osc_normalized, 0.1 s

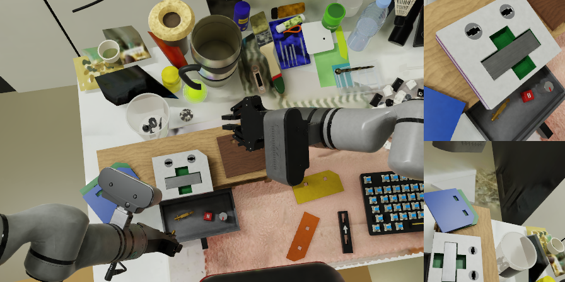R 363 -28 238, 36 62 -69, 90 -4 43, 12. L 197 107 105, 5 -36 -93, -56 -78 27, 5. Camera 126 36 989, 27 -4 -96, -14 -99 0

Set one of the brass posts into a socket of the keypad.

[-0.119, 0.033, 0.063, -0.012, 0.162, 0.032, 0.66, 0.010, -0.004, 0.052, -0.047, 0.088, 0.208, 1.00]
